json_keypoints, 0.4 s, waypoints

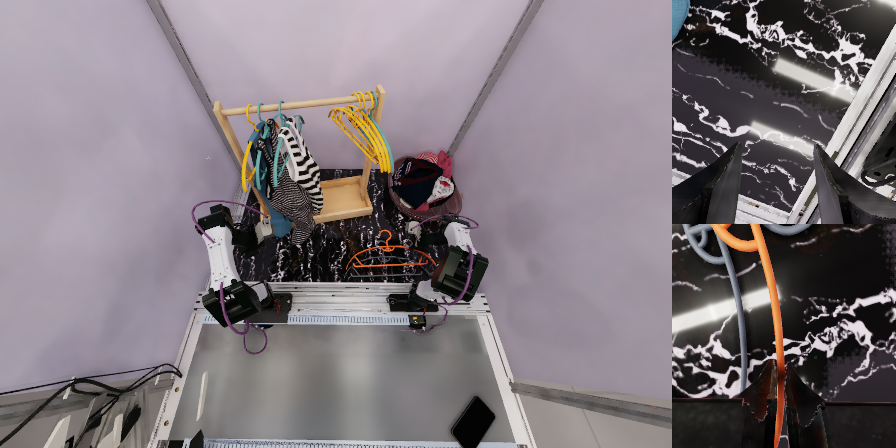R 226 -318 82, 21 61 -76, 96 -29 2, 5. L 173 333 179, 24 -43 -87, -92 -38 -7, 45. Camera -180 12 952, 52 1 -86, 1 -100 -1
{"right": {"points": [201.7, -392.0, 173.4, 214.4, -314.6, 81.7, 238.4, -321.9, 82.3]}, "left": {"points": [144.3, 384.4, 284.3, 143.0, 321.1, 177.4, 202.7, 345.7, 181.6]}}

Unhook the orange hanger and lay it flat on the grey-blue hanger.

{"right": {"points": [195.5, -387.5, 170.4, 207.5, -307.5, 81.1, 226.6, -313.3, 80.7]}, "left": {"points": [144.4, 384.3, 284.4, 143.2, 321.0, 177.5, 202.5, 345.4, 181.7]}}
